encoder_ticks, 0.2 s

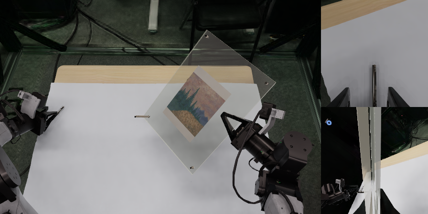R joints -17 63 26 29 -55 42, 328 -185 226, 78 62 -8, 36 -55 -75, 5. L joints 33 118 69 -7 47 48, 448 377 39, 71 -40 -57, -50 -87 -1, 39. Camera -4 -15 849, 50 1 -86, 0 -100 -1
1858,2763,2342,2380,1428,2527,5,2422,3396,2835,1966,2579,2598,39

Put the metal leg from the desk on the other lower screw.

1858,2763,2342,2380,1428,2527,0,2419,3432,2832,1978,2583,2606,39
